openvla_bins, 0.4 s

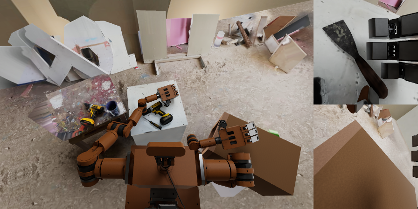R 493 148 1089, 6 -5 100, -81 -58 2, 114, tips -129 -30 147, -226 -162 111, -204 -195 108, -175 -220 96. L 105 -39 1509, -29 36 89, 31 -84 44, 12, tips -136 64 124, -130 100 113, -83 104 112, -60 128 102. Camera 1310, -2 -49 -87

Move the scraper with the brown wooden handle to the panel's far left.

128 128 128 128 128 128 255 128 128 128 128 128 128 128 128 128 128 128 128 128 115 99 127 128 128 23 128 128 128 128 128 128 128 128 128 128 128 128
